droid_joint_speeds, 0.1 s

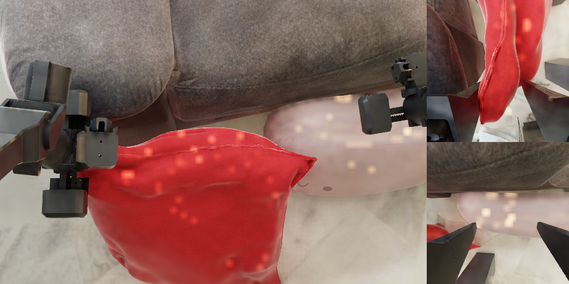R joints -31 149 75 -5 -15 -28, 376 -431 -32, 28 12 -95, -1 -99 -13, 85. L joints -19 139 79 -26 7 84, 383 101 36, 3 -14 -99, -98 21 -6, 49. Camera 148 -60 991, 23 -5 -97, -21 -98 0

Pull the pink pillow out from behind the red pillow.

[-0.02, -0.04, -0.01, -0.03, 0.00, -0.02, 0.00, 0.02, 0.06, 0.09, -0.05, 0.02, 0.01, 0.48]
